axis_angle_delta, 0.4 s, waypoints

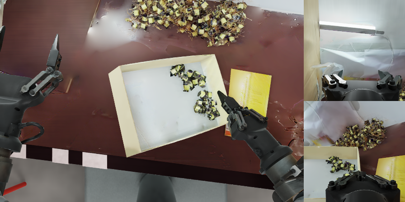R 328 -145 32, 74 49 -46, 21 -82 -53, 2. L 416 207 228, 95 -16 -25, -16 -99 0, 89. Camera 285 8 708, 4 0 -100, -1 -100 0

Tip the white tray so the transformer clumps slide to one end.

right position: 0.1 0.8 0.4; rotation: -0.96 -0.29 0.04 9.3; gripper: 0.0
